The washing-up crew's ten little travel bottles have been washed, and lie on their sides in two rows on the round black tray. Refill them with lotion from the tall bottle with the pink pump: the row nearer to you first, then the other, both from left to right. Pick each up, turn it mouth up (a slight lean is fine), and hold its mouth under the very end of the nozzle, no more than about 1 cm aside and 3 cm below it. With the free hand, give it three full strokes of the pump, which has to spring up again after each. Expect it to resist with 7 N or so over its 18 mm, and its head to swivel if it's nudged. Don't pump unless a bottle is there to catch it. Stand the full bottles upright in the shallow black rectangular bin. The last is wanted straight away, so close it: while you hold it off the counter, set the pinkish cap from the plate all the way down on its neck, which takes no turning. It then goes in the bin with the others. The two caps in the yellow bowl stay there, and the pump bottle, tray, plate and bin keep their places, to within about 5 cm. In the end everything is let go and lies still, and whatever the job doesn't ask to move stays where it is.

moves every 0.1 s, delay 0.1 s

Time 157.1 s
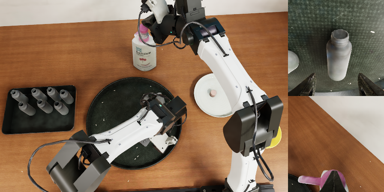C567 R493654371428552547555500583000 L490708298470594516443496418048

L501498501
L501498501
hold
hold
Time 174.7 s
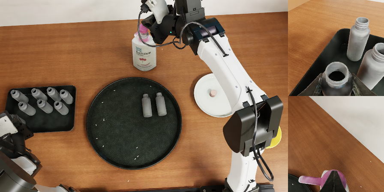C567 R493655371428552547555501583000 L376705308456537582588499548030

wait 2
R503494507 L500500500500500500526
R506489513 L500500500500500500526
R509484520 L500500500500500500520
R512487522
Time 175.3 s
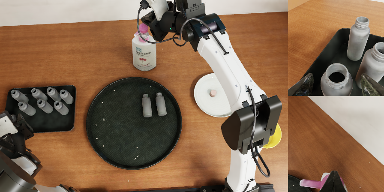C567 R492651372428552547555501583000 L376705308456537582588499548054

R512492520 L503490494
R512495517 L506479489
R508499510 L518462485498502499500
R505501506 L526448485498503499500
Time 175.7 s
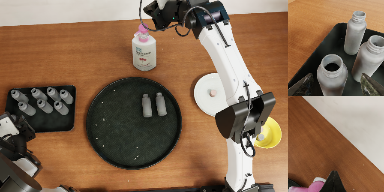C567 R494647377429552548556501583000 L380705306458542580588497548054

R505503504 L545456498493507496500
R505505504 L560470512488510492500
R505506504 L566478522484510490500
R505506504 L562475523484507490500
